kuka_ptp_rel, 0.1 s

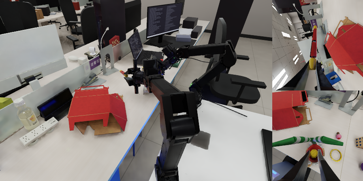R joints 0 57 43 -31 -18 -20, 298 -260 148, 65 29 -70, 41 -91 0, 22. L joints -55 82 65 0 -37 92, 345 15 271, 92 -26 -29, -22 28 -94, 16. Camera -26 613 688, 37 -72 -59, -89 -46 0

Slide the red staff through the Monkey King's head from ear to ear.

R: PTP_REL {A1 0.05, A2 -0.05, A3 -0.04, A4 0.03, A5 0.03, A6 -0.03}
R: GRIP(44.7)
L: PTP_REL {A1 -1.03, A2 -0.42, A3 -1.07, A4 -2.66, A5 2.01, A6 -8.47}
L: GRIP(0.0)
